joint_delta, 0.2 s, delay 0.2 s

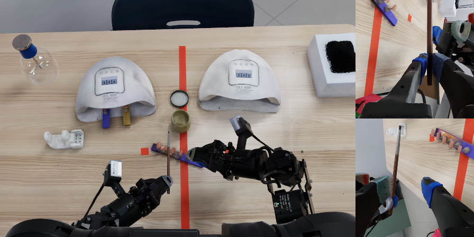R joints -8 12 0 90 73 8 -69, 235 -27 130, 28 85 -45, -1 -47 -88, 36. L joints 35 -13 6 107 -74 -7 36, 183 30 133, 58 -70 -42, 14 -42 90, 6. Camera -3 -4 867, 41 2 -91, -2 -100 -3

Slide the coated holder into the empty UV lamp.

R529522469471442587512501 L511451400491414455580494
